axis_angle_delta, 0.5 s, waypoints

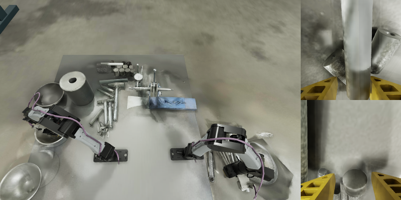R -101 -468 18, 1 0 -100, -27 96 0, 45. L 156 565 41, 0 -2 -100, 100 -8 0, 35. Camera -193 20 969, 52 -3 -85, -3 -100 2

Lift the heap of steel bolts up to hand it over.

right position: -0.1 0.0 1.0; rotation: -0.54 0.83 -0.14 0.2; gripper: 0.0
left position: 0.1 0.1 0.8; rotation: 0.89 -0.08 0.46 0.3
